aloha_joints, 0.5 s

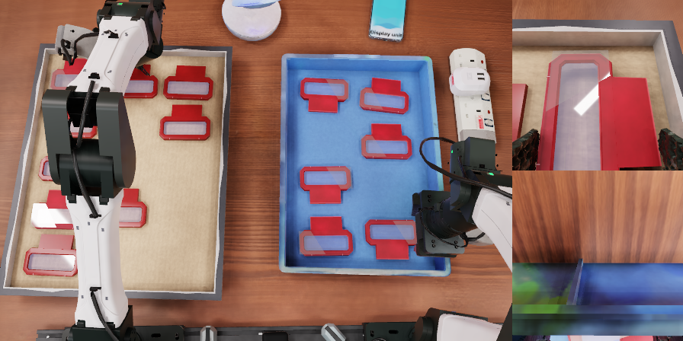R joints -9 84 35 -43 -8 82, 190 -261 19, -1 14 -99, -100 4 1, 60. L joints -5 145 119 -62 -49 -89, 496 342 56, 7 75 -66, 100 -8 1, 70. Camera 35 22 888, 30 0 -95, -1 -100 -1
[-0.089, 2.525, 2.072, -1.091, -0.852, -1.559, 0.77, -0.163, 1.459, 0.616, -0.756, -0.138, 1.436, 0.66]

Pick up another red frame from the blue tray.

[-0.087, 2.525, 2.042, -1.083, -0.842, -1.555, 0.61, -0.162, 1.473, 0.616, -0.750, -0.138, 1.437, 0.65]
